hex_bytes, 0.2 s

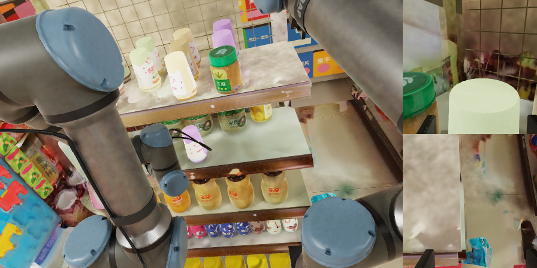R 216 294 648, 5 88 47, 100 -2 -8, 88. L -366 611 755, -50 17 85, 86 0 51, 87. Camera 1231, -15 62 77, 97 24 0

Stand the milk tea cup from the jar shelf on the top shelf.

8008008008008008000008077FA8088008008000CB
